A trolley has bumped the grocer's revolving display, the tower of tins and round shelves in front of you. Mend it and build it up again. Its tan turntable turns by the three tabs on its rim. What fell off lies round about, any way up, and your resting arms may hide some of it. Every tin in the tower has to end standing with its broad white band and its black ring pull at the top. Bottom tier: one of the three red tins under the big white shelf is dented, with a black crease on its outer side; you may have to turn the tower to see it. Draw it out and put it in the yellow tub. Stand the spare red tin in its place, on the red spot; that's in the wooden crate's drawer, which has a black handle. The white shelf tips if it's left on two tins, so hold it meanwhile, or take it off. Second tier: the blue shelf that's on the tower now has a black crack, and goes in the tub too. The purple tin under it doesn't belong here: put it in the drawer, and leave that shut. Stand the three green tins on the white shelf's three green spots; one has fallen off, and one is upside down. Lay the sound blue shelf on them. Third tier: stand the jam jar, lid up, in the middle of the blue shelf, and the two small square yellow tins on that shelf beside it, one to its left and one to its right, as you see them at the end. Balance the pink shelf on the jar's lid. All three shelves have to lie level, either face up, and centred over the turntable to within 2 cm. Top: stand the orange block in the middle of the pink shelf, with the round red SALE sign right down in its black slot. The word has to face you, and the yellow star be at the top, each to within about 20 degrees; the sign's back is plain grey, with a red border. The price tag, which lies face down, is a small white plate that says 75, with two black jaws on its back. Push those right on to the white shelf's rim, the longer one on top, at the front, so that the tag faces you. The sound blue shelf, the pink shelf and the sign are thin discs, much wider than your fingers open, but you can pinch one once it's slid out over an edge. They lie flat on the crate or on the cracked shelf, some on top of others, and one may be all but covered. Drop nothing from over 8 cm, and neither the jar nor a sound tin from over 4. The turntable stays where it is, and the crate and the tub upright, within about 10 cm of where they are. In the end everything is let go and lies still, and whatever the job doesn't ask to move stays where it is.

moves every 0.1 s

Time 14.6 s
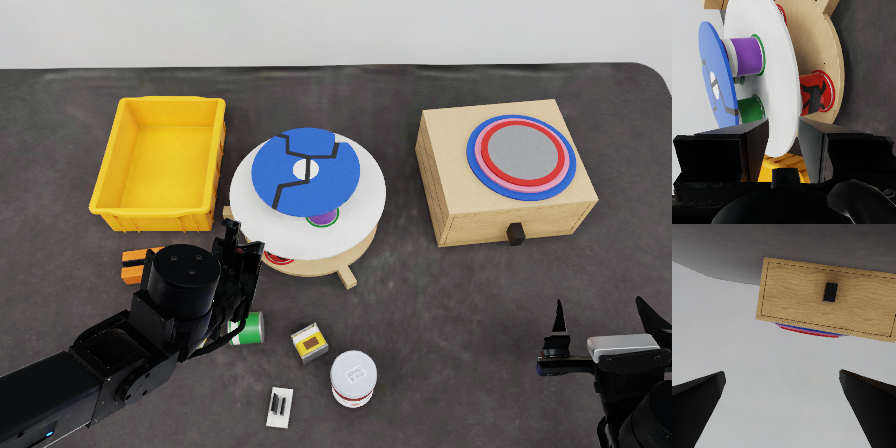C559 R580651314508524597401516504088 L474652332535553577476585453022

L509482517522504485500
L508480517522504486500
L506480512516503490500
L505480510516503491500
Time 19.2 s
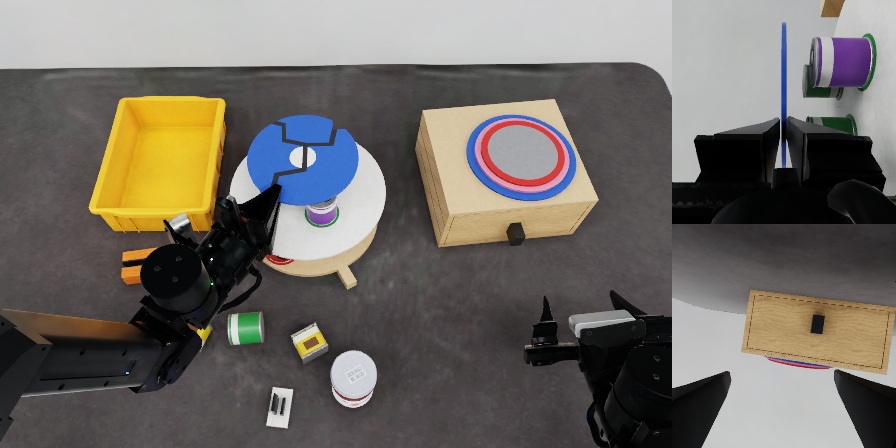C559 R578659318505538593401515500080 L480641350549499587501600501004

R490493533496497504487 L483497510494496503497
R488498535493497505493 L480493512494494503497
R487498537494497505488 L477495514492493503497
R487501538492497505488 L472496516490492504497
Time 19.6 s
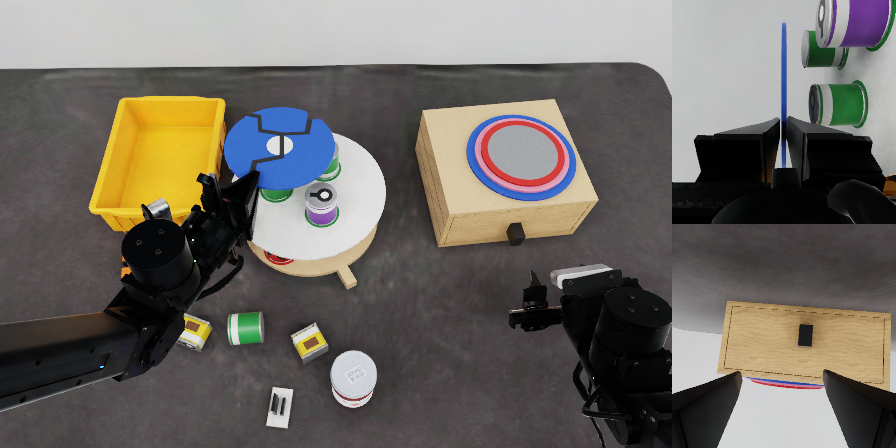C559 R573662331500551586401509495059 L472638355542509591497600491004

R488502536492497504493 L470497517490492504497
R487504536491497504500 L471498517490492504497
R487508535489497505500 L470500517490491504497
R487507533489498505500 L471499516490492503497
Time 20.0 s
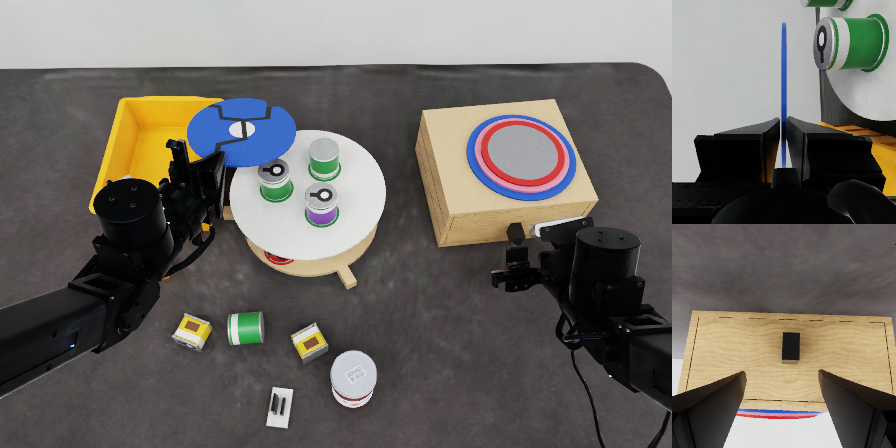C559 R569666343494562578401503490056 L460637362530522593494598479004

R492503520494499503500 L470500515490491503497
R497499509 L467501515489491502497
R499497504 L470501513490491502497
R499495505 L469505510490491502497
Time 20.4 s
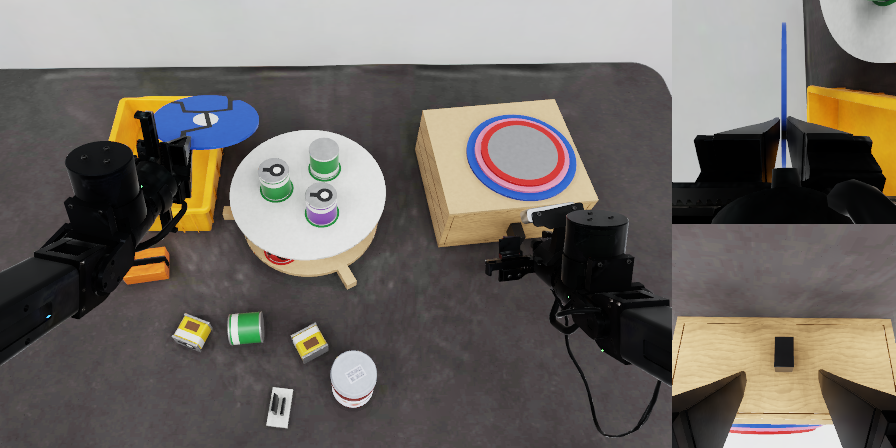C559 R568667346493566575401501490056 L448637367519534592494594466004

R499495505 L468509509489491502497
R499495505 L474509506491492501497
R499496504 L477512500493493501497
R500498503 L476517496493493501497
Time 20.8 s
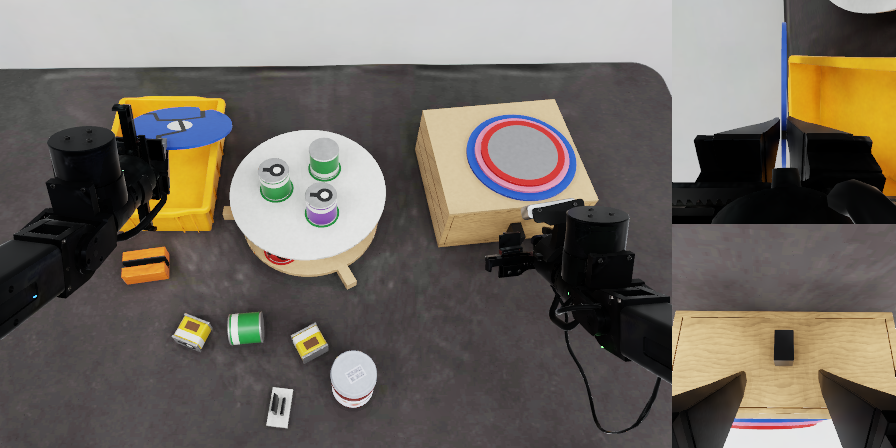C559 R568666347493565576401501490056 L438641369510544589497590456004

L474525493493493501497
L477531489493494501497
L483528489495495501497
L488521496498496500497
